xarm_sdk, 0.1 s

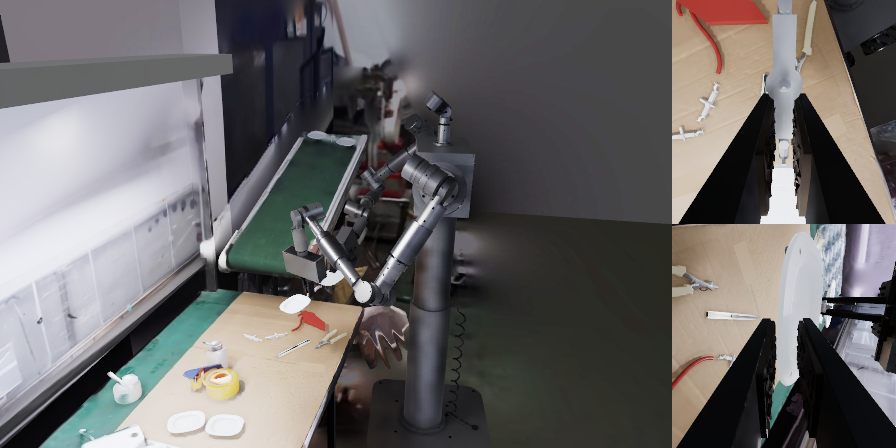R 320 82 245, 33 81 -49, 20 44 87, 11. L 387 223 226, -10 -17 -98, -86 51 0, 7. Camera 88 1769 1053, 13 -93 -34, -99 -13 0
right.set_servo_cartesian([320.3, 82.0, 244.5, 119.1, -1.2, 157.5])
right.set_gripper_position(117)
left.set_servo_cartesian([387.2, 223.0, 225.7, -179.8, -11.5, -120.9])
left.set_gripper_position(81)

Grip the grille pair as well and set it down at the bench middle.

right.set_servo_cartesian([320.0, 92.2, 234.4, 119.1, -1.6, 157.4])
right.set_gripper_position(61)
left.set_servo_cartesian([386.4, 232.5, 215.2, -180.0, -11.7, -120.8])
left.set_gripper_position(31)
